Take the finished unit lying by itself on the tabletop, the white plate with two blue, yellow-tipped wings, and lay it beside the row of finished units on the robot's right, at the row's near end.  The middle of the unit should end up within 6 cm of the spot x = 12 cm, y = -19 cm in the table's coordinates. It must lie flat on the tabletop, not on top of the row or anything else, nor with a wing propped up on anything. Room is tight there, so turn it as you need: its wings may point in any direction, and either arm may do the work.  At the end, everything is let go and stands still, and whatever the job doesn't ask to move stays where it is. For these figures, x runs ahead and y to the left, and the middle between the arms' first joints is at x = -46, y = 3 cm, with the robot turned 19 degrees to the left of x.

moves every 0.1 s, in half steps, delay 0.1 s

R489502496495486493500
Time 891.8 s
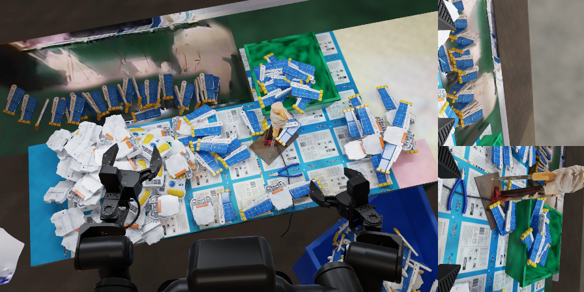C566 R582780351471556577594499535108e588769225 L440756368508529595600499492108e437782240

R477506493489474485500
R473510492488468481500
R471508492488468479500
R473510490488468479500
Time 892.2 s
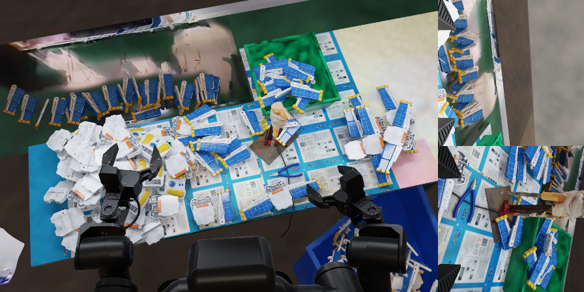C566 R577781350465565568585493552108e600765229 L440756368508529595600499492108e437782240

R471510492488468479500
R473510492488468479500
R471510492488468479500
R473512492490468479500
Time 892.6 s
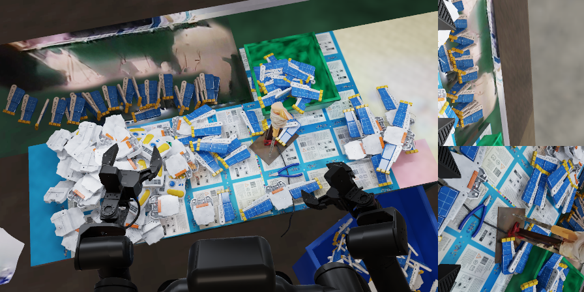C566 R571783347461575553570486571108e615757239 L440756368508529595600499492108e437782240

R473512492490468479500
R473512492488470479500
R473512492491468478500
R473512492491468478500e541432574
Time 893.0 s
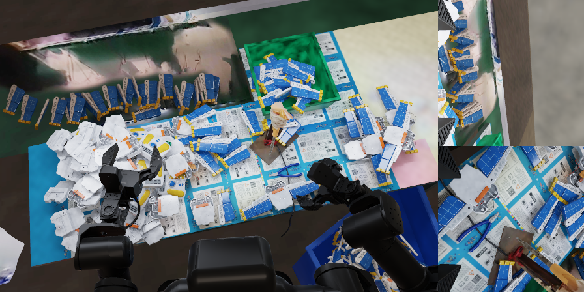C566 R565786346463585538550484585108e626746252 L440756368508529595600499492108e437782240

R473514490491468478500e534428581
R478510497493470476500
R474512497492470478500
R476512497492470478500
